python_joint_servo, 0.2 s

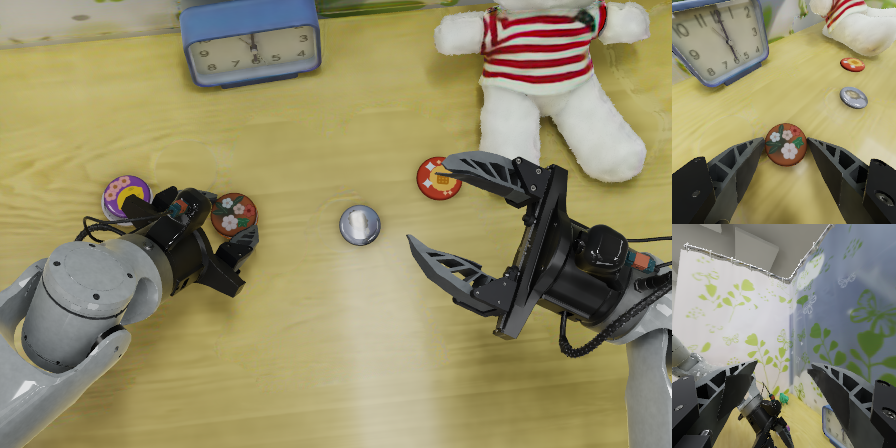R joints -114 -69 110 -119 47 4 66, 325 -137 300, 42 85 33, 90 -43 -5, 66. L joints 65 -42 -33 -108 -50 37 7, 424 48 20, 50 -50 -71, -71 -71 0, 50. Camera 97 -34 1047, 29 -3 -96, -11 -99 0
right.servo_j([-1.985, -1.203, 1.924, -2.079, 0.818, 0.068, 1.160])
right.gripper.move(0.066)
left.servo_j([1.140, -0.727, -0.580, -1.893, -0.875, 0.644, 0.124])
left.gripper.move(0.050)

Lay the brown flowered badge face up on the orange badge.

left.servo_j([1.139, -0.730, -0.579, -1.888, -0.878, 0.647, 0.121])
left.gripper.move(0.062)
